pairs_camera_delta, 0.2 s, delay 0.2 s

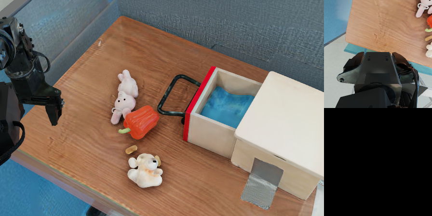R -200 9 614, 2 67 74, 99 9 -11, 56. Camera 603, 0 -59 -81

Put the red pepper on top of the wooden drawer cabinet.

position x=+36 y=-4 z=+2 rotation rx=+2.4 ry=+3.6 rz=+9.2
